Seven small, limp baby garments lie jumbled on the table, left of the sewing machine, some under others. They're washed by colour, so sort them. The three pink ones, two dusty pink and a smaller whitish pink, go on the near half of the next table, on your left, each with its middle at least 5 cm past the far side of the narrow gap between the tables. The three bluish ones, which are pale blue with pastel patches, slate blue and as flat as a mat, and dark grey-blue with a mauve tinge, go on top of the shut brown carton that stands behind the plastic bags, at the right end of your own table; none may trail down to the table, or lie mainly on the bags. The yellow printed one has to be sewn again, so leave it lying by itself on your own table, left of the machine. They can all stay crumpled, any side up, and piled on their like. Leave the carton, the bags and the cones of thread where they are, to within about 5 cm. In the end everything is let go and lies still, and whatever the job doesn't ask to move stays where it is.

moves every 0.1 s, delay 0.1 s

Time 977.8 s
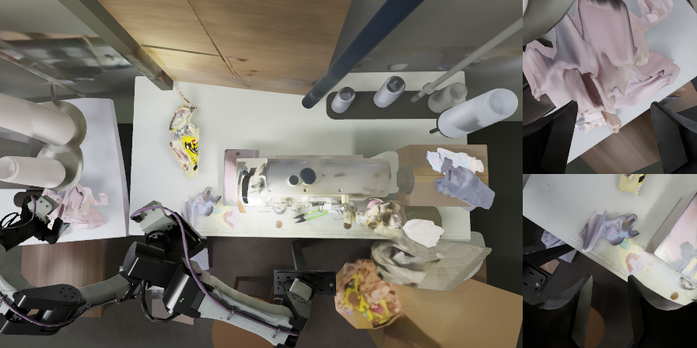C584 R433695228467579551584501554040 L321732232523586545579511440076

R483532501495510498500 L501461491507498499500
R486536502494512497510 L505465492507495497500
R489538502493514497510 L508468493507493495500
R488542502492515496506 L506466493508490495500
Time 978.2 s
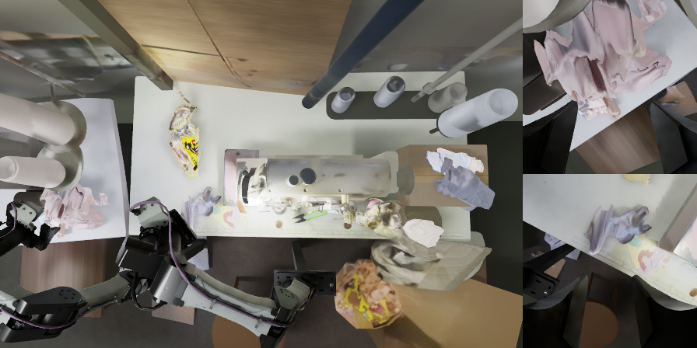C584 R427705228473583549589502545050 L320723230522583551582513444076

R488549500490516495509 L505465494509488494500
R489551499490516495508 L507466495509487494500
R491547498490516495505 L507469496509487493500
R491546498490516496507 L508468497510485493500
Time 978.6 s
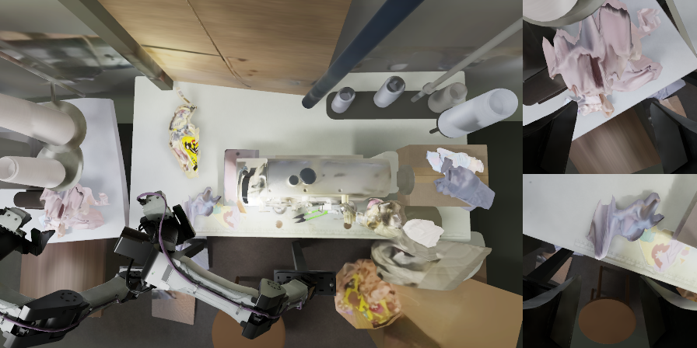C584 R423719228483588544595502531061 L321715228521578559587512453076

R492544497490515496507 L507467497510484493500
R493535496491513496500 L506471498509486494500
R495525496492510498500 L505472499508487494500
R496517495493508499500 L504473499508487494500
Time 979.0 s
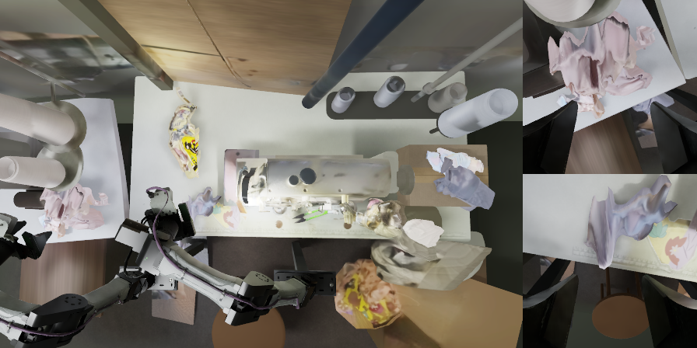C584 R420732228493592539598500517068 L323708227517572568594509466076

R497514495493507499500 L503478499507490496500
R497515495493506498500 L502482499505493498500
R498517495493505497506 L501486501504496500500
R500517495493505497506 L500489501503497500500
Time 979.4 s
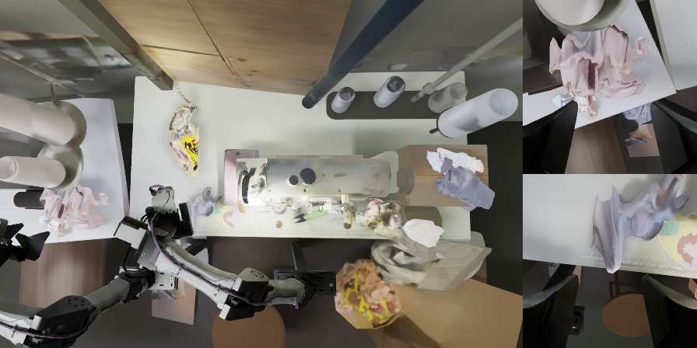C584 R417736228495593537599501511069 L324705227515568572596506474076

R501514495493504497500 L499490501502497501500
R501511495494504497500 L499490500502498501500
R501511495494504497500 L499491500502498502500
R503512495494504496500 L499494500
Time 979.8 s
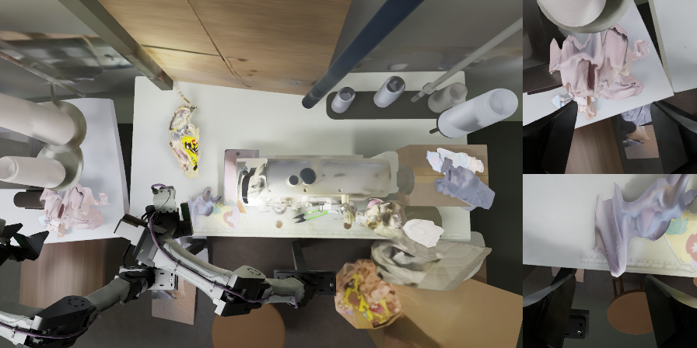C584 R416739228496594535600502507073 L324703227514567573597506476076

R504511495494503496500 L500497500
R505509495494502496500
R506506494494501496500 L497501500
R507504494495501496500 L497502500
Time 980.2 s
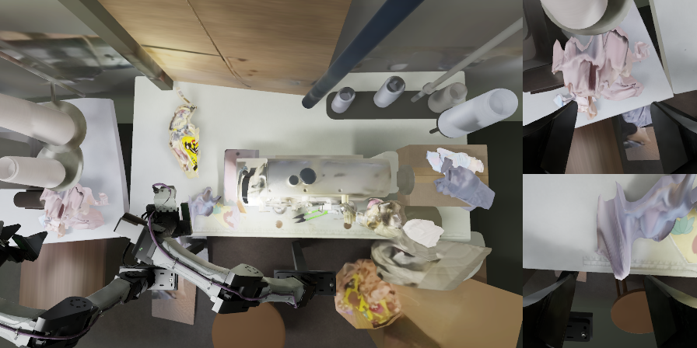C584 R415741228497594534600502505073 L325702227513566574597507477076

R507504494495501496500 L497502501
R508505494495501496500 L498502501
R508504495495500496500 L498501501
R507503495496500496500 L498501501
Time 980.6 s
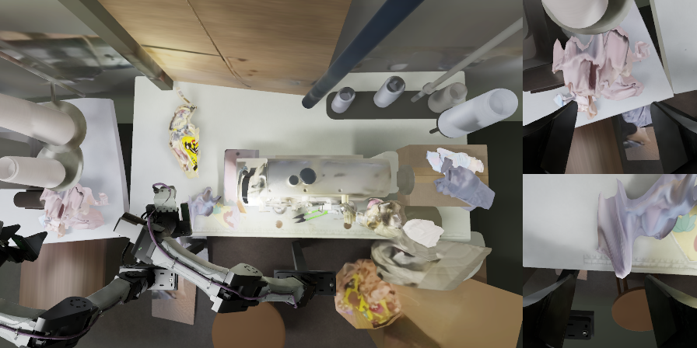C584 R415742227498595532600501504073 L325702226513566574597507477076

R505502497498500497500 L498501501
R504500499 L498501501
R503500500 L498501501
L498501501
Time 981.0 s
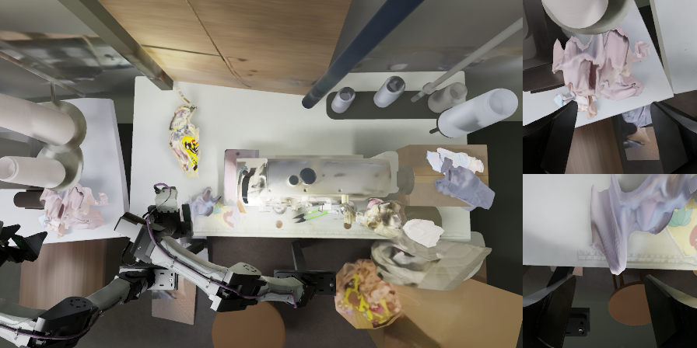C584 R416742226500596529600498504073 L325702226513566574597507477076

L499501501
L499502501
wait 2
R500515502497497500500
R500530502494495500500
R499529502494495500500
R496533503494494501505
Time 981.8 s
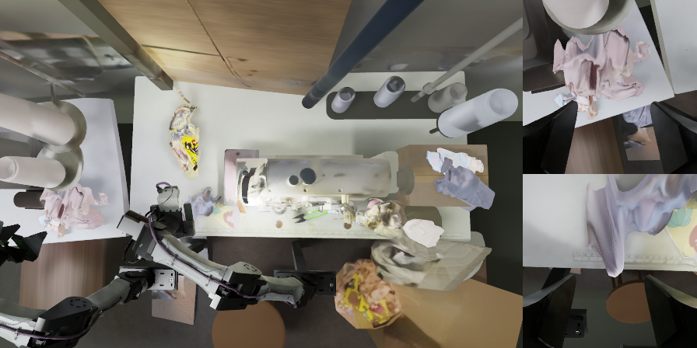C584 R418746226502596526600497505073 L325702227512566574597507477076

R493532503495494502505
R493530502496494502500
R494528502497495502500
R494524502498496502500
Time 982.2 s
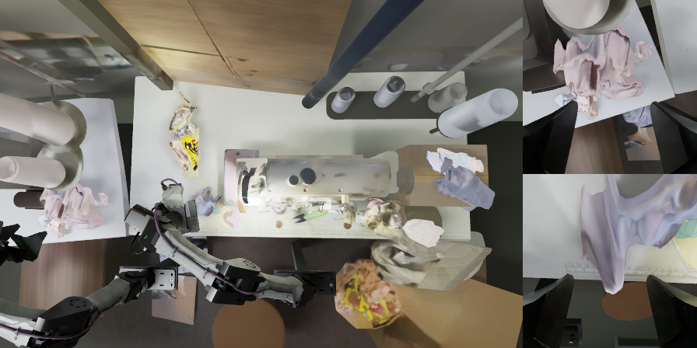C584 R418754227502598521600497508078 L324702227512566574597507477076

R495522503499497502500
R495520503499498502500
R496520503
R496518503
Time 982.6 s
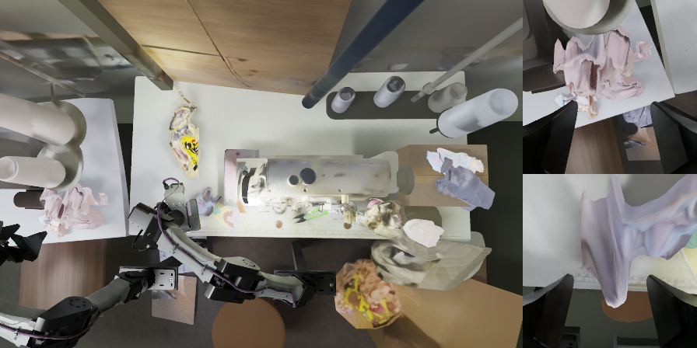C584 R417758227501598520600497509078 L324702227512566574597507477076

R497518502
R497518502
R498517502
R498514502499497500460
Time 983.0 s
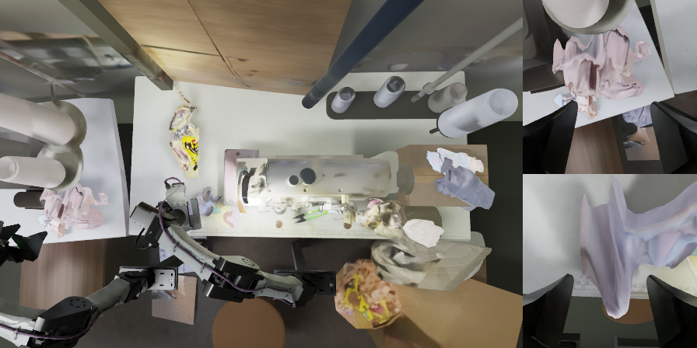C584 R417761228500598520600498509078 L324702227513566574597507477076

R498511501499498500460
R498509501499498501460
R498508501500498501460
R498508501500498501460
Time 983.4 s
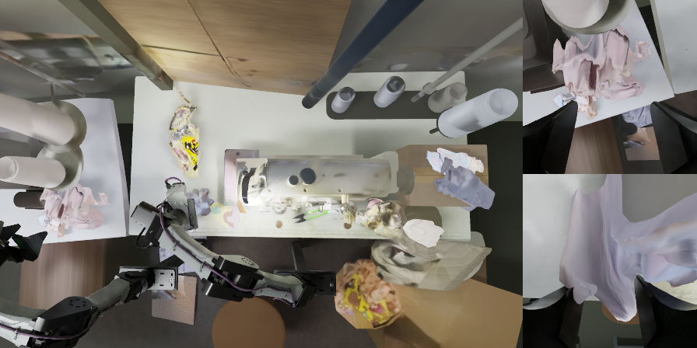C584 R417762228500598520600498509051 L325702227513566574597507477076

R499507501500498500460
R499507501
R499506501
R499506501
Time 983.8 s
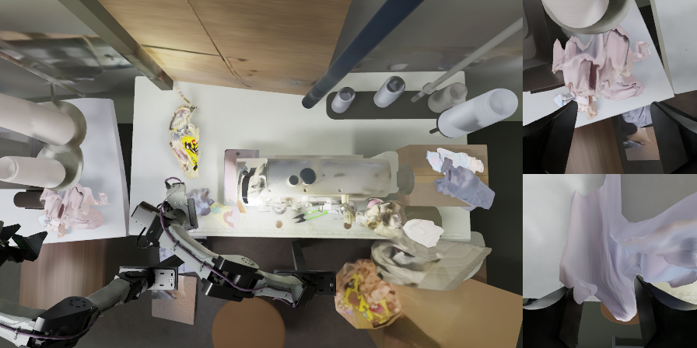C584 R417763227500598519599498511051 L325702227513566574597507477076

R499505501
R499505501
R499504501
R499504501
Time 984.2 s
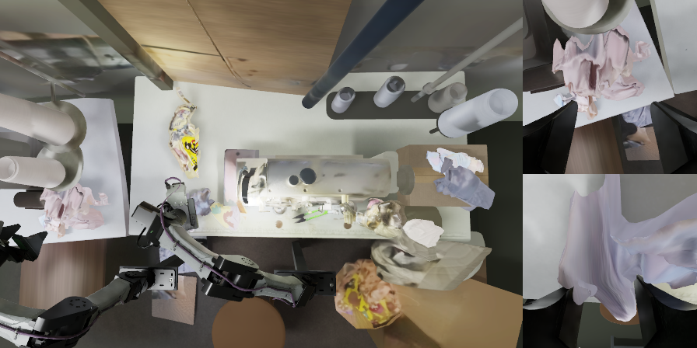C584 R417763227500598519599498512051 L325702227513566574597507477076

R499503501
R499503501
R499502501
hold
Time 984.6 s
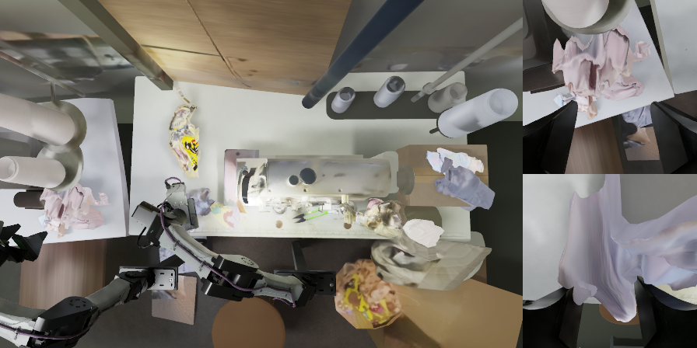C584 R417764227500598519599497512051 L325702227513566574597507477076

hold
R499493500
R500486500
R500478500501501501490
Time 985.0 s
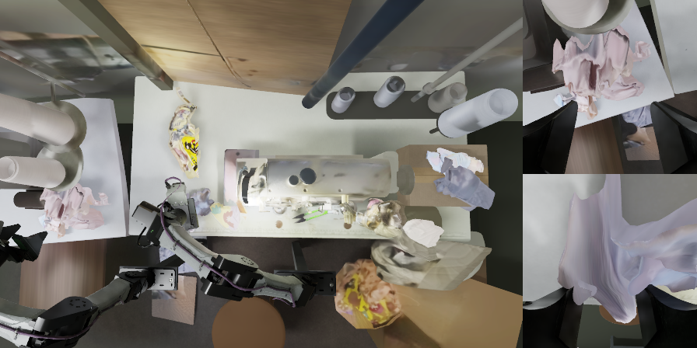C584 R417764228500598519599497512051 L325702227513566574597507477076

R500471500
R500472500
R499473501
R500475500
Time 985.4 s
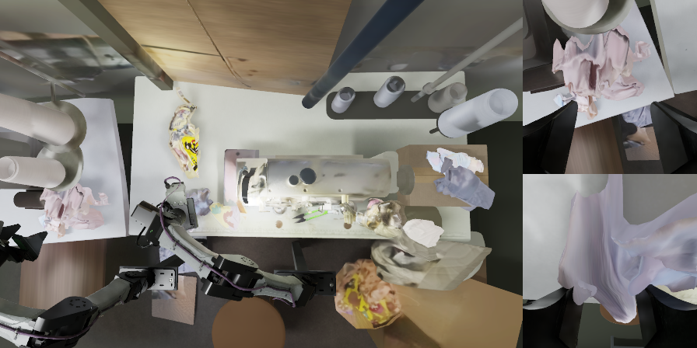C584 R417763228500598520599498512051 L325702227513566574597507477076

R500476499
R500476499
R502479498
R506484496
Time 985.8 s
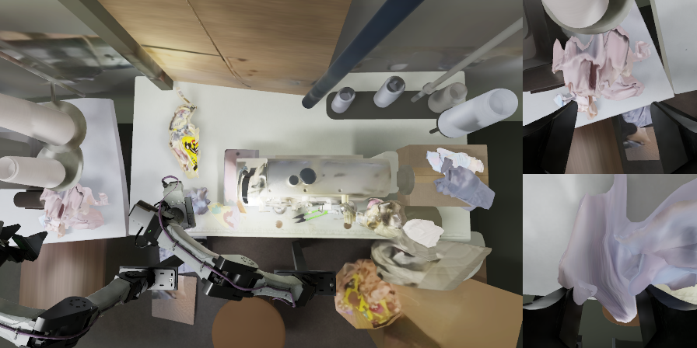C584 R415761229498598521599500512051 L325702227513566574597507477076

R507488496
R504489498
R500489499
R498489501
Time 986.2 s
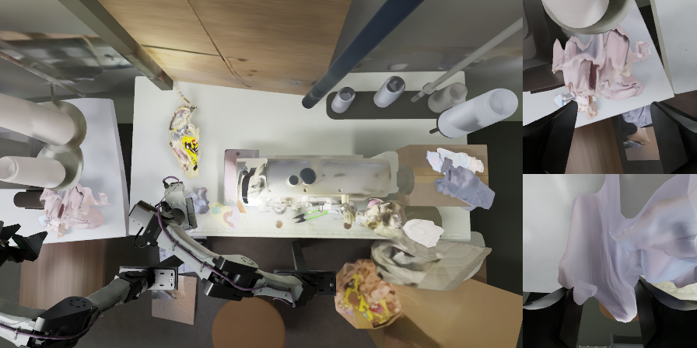C584 R417760228501598519599496511051 L325702227513566574597507477076

R497489501503500502490
R497491501502500502490
R498495501
hold
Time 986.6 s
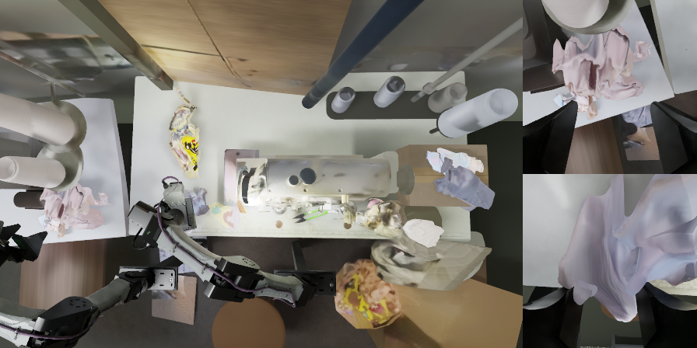C584 R417757228500598520599498511051 L325702227513566574597507477076

R500502501
R500502501
R500502501
R500502501
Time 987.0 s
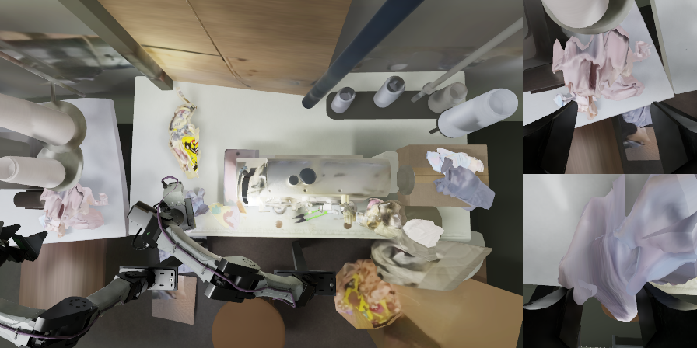C584 R417757228499598520599499511050 L325702227513566574597507477076

R500502501
R500502501
R500502501
R500502501
R500502501
R501489501502498500490
R502476501503497500490
R503461501504495500490
R505450501505493500490
R508441500507491500490
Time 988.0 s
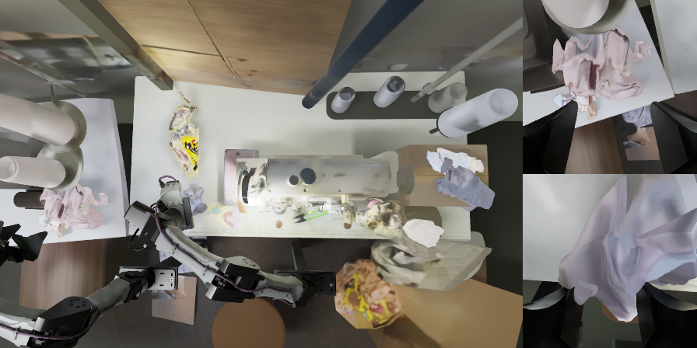C584 R416751229498597523599499512050 L325702227513566574597507477076

R511439498508489500490
R514438497510487500490
R515439497512485500490
R516439498515484500490
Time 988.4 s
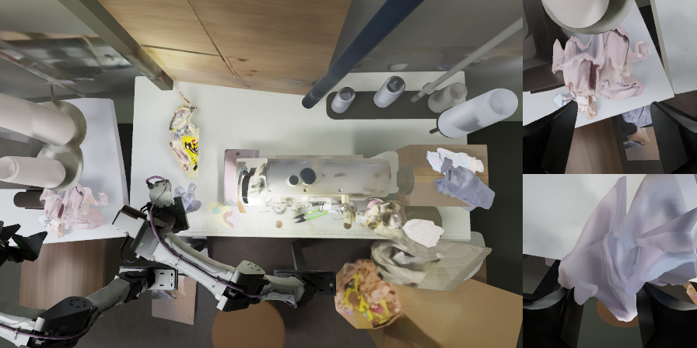C584 R417733231492595531598502519050 L325702227513566574597507477076

R515440500517483501490
R512446501517484501490
R510452503515485502490
R505471503511489500490
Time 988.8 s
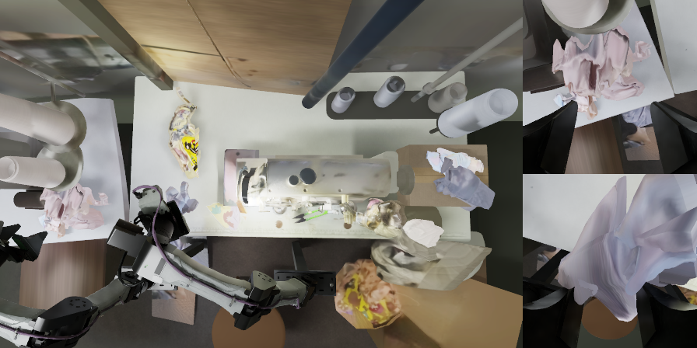C584 R422714231484589543594501533050 L325702227513566574597507477076

R501486502507492499490
R498495502504495499490
R496498500503496500490
R496498500502497501490
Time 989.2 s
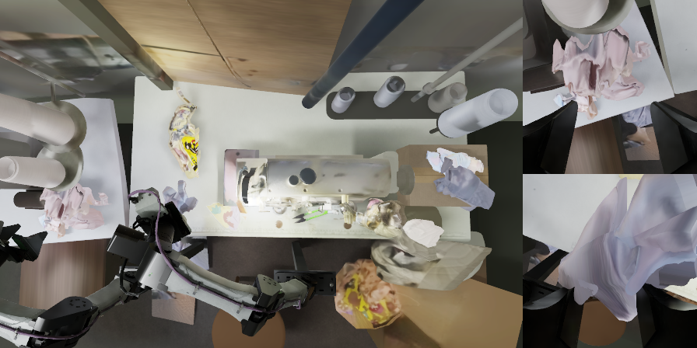C584 R424709232482586547592499538050 L325702227513566574597507477076

R496498500502497501490
R496498500502497501490
R496498500
R497499501
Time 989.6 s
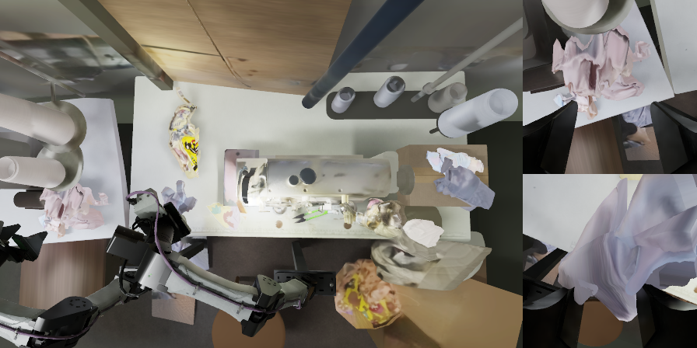C584 R423709231481586548591498540050 L325702227513566574597507477076

R498500501
hold
hold
hold
